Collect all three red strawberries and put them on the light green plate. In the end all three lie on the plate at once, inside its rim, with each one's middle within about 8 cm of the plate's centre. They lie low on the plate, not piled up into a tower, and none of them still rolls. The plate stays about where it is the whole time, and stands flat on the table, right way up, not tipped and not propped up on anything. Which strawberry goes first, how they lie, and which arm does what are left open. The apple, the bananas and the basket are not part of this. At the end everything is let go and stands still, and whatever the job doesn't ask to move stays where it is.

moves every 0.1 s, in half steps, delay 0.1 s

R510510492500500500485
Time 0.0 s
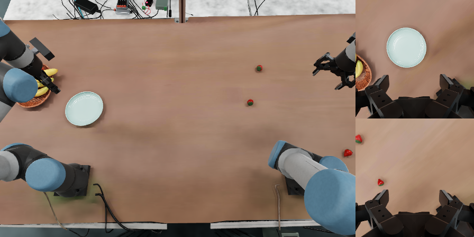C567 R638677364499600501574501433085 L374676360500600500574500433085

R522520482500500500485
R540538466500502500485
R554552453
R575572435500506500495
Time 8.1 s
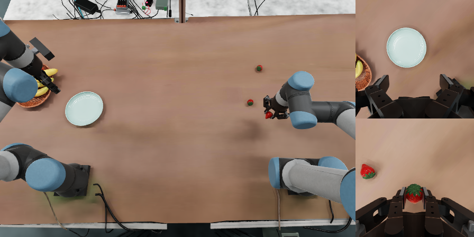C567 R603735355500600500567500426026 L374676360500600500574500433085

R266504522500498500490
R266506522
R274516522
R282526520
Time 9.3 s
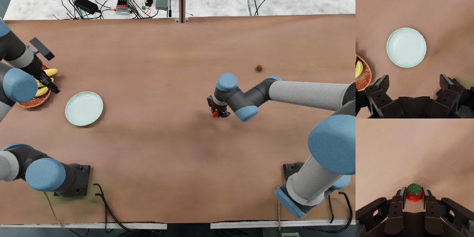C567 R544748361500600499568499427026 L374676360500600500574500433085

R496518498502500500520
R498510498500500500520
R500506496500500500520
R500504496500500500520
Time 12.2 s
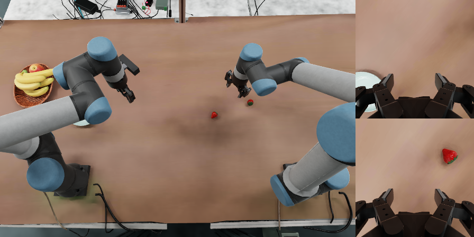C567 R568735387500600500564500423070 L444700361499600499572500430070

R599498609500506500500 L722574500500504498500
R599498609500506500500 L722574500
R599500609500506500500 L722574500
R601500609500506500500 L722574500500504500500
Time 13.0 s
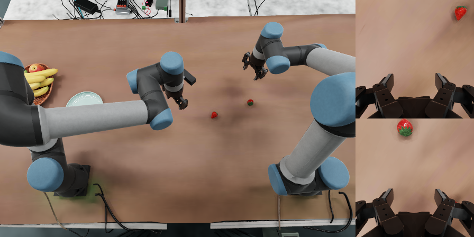C567 R591734412500600500559500419070 L496718361499600499570500428070

R601508609500506500500 L722580502
R595514603500506500500 L708580500500504498500
R589518597 L694580500
R575528583 L664580500
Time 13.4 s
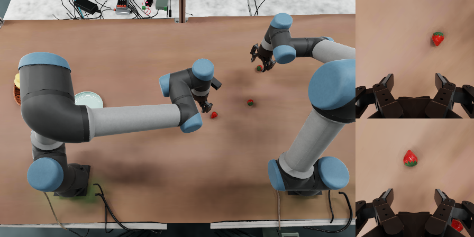C567 R602735425500600500557500418070 L522727361500600500569500428070

R563534571500504500500 L640580499
R546540548 L602576499
R530542532 L572574499
R518534520 L544558500
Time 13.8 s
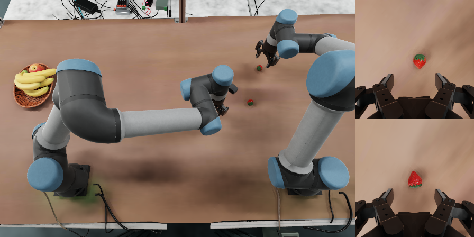C567 R610739433500600499556500417070 L539737362500600500568500427070

R512526512 L526542500
R508516508 L516526500
R506508506 L510514500
R504504506 L508506498
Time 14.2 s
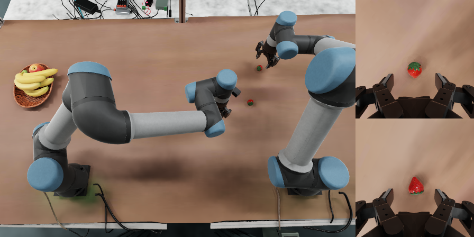C567 R611743435500600500555500417070 L543742362500600500568500427070

R504502504 L506502498
R502502504 L506502498
R502500504 L504500500
hold
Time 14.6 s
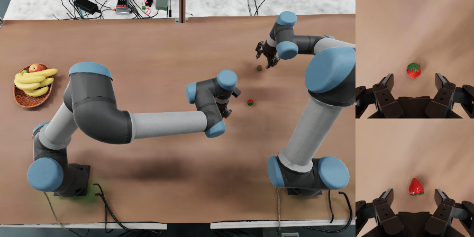C567 R612743435500600500555500417070 L543743361500600500568500427070

hold
hold
R498518494500494500500 L500518502
R496536488500486500500 L500536502
R494550484500482500500 L500550504
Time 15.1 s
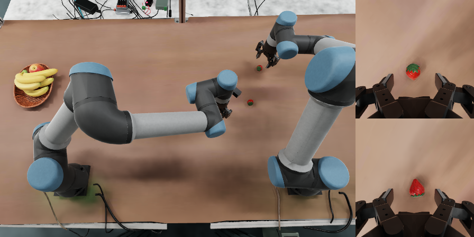C567 R612744436500600500556500417070 L544743362500600500568499427070

R492558482500478500500 L498558504
R492550484500482500490 L498550504500500502490
R492540486500486500490 L496540504500500502490
R494528488500490500480 L494528504500500502480
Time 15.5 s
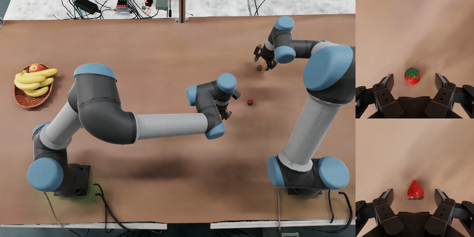C567 R612749434500600500562500422070 L545749362501600500568499427070

R496518490498494500480 L494518504500500502480
R496510492498496500477 L494510504500500500479
R496506492498498500480 L494506504500500500480
R496504492498500500460 L494502502500500500460
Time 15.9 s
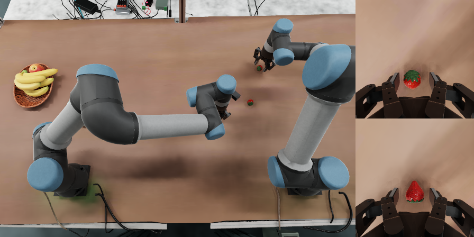C567 R611751434500600500564500423051 L545751362500600500568499427051

R496502494498500500460 L494502502500500502460
R496502494500500500460 L494500502500500502460
R498500494500500500460 L496500502500500502460
R498500496500500500470 L496500502500500502472
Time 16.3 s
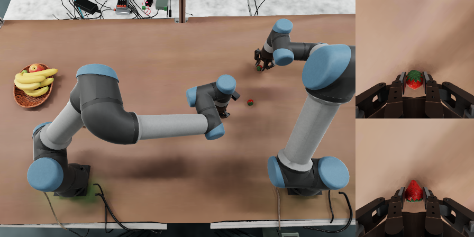C567 R611752434500600500565500424029 L544752362500600500568499427027

R498500496500500500471 L496500502500500500473
R498500496500500500472 L496500502500500500474
R498500496498500500472 L498500502502500500474
hold
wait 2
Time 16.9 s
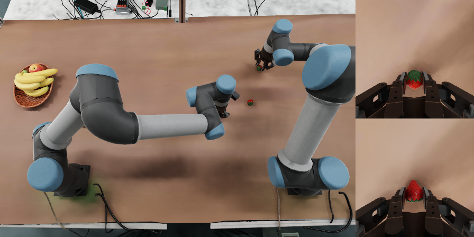C567 R611752434500600500565500424028 L544752362500600500568500427026

hold
R500488498 L500482500
R500474500 L502464500
R494452498 L490436500
R490432500 L480410500
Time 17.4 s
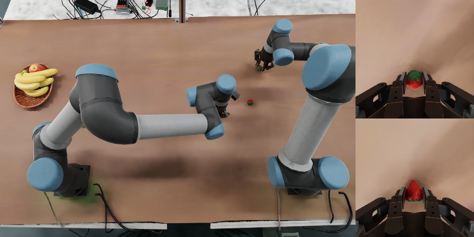C567 R611751433500600499565499424028 L544751362499600500568500427026

R464418498 L440400501
R442410493 L400400503
R406418485 L352418506
R380426479 L314434508
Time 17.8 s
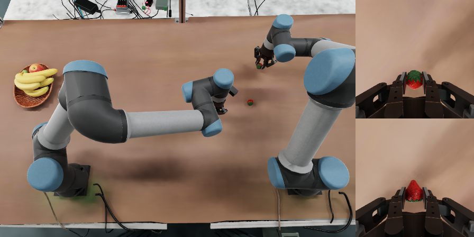C567 R607744432500600498565499424028 L537740363499600500568501427026

R358442473504500500490 L288456508
R344454468 L274472510
R338466466 L266482508
R334474466 L262490508
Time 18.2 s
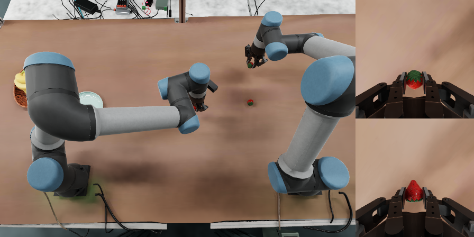C567 R591738428500600498565499424028 L513734364499600500568501427026

R332480466 L260492508
R332484466 L260494508
R330490466502498502490 L260496510
R330492464 L260496510
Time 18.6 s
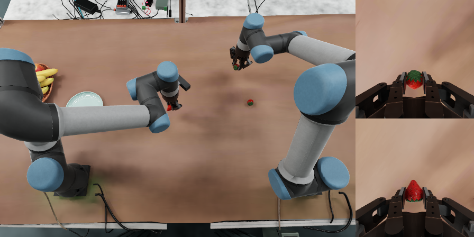C567 R571736423500600499565499424028 L484734365499600500568501427026

R330494464 L260498508
R330494464 L260498508
R330494464 L260498508
R330496464 L260498508
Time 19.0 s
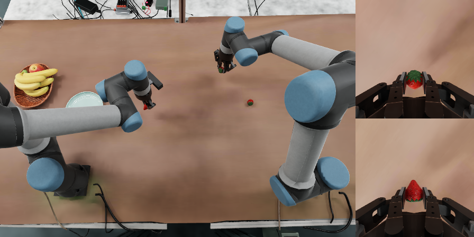C567 R551735419500600499566500424028 L455733366499600500568500427026

R328496464 L260498508
R328496464 L260498508
R328496462 L260498508
R328498462 L260498508
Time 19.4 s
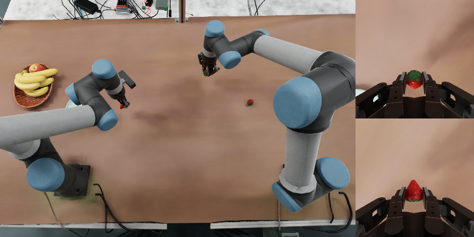C567 R531735414500600500566500425028 L425733368499600500568500427026

R328504462 L260500506
R330510462 L262502506
R336522464500498500490 L270512506
R344532466 L278520506
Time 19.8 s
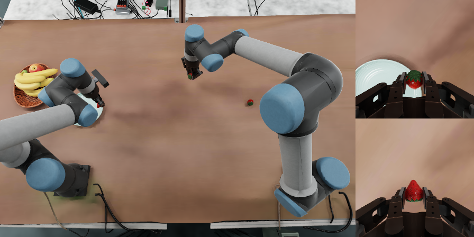C567 R511736409500600500566500425028 L396734369500600500568500427026

R370548473 L306540504
R392562479 L330556504
R426566485 L378570501
R452568494 L416580501
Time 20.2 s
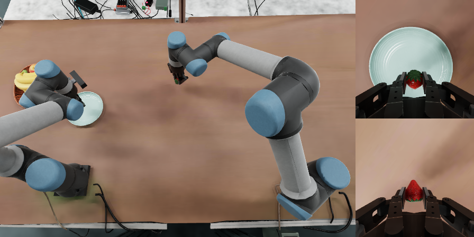C567 R494742405500600499566499425028 L371738370500600500568500427026

R472556498 L452572500
R484544502 L474562500
R490530504 L488544500
R494518504 L496530500
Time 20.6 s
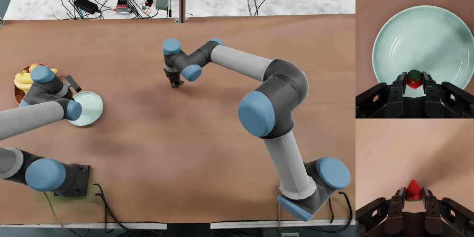C567 R490749404501600499566499425028 L363746370500600500568500427026

R496510504502500502518 L500516500500500500520
R498504504502500502518 L502508500500500500520
R498502504502500502518 L502504500500500500520
R498500502500500500518 L502502500500500500520
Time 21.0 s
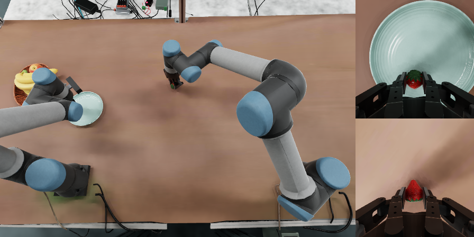C567 R490751404500600500566500425029 L363749370500600500568500427029

R498500502500500500516 L502500500500500500514
hold
hold
hold
